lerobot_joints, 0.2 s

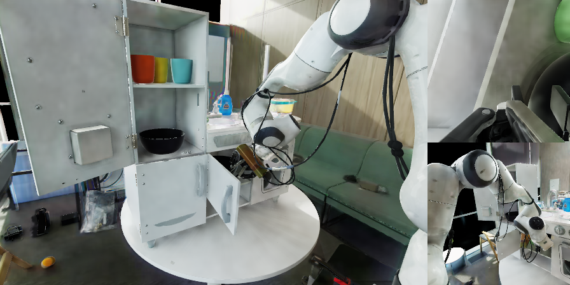R joints -20 22 7 -122 97 164 -32, 626 -151 237, 63 17 -76, 74 18 65, 30. Camera 55 485 629, 71 -64 -29, -67 -75 3
{"j1.pos": -20.3, "j2.pos": 22.2, "j3.pos": 6.7, "j4.pos": -122.4, "j5.pos": 96.7, "j6.pos": 163.7, "j7.pos": -31.6, "grip.pos": 35}

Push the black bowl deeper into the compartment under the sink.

{"j1.pos": -20.0, "j2.pos": 24.4, "j3.pos": 6.7, "j4.pos": -120.2, "j5.pos": 95.4, "j6.pos": 165.1, "j7.pos": -30.6, "grip.pos": 34}
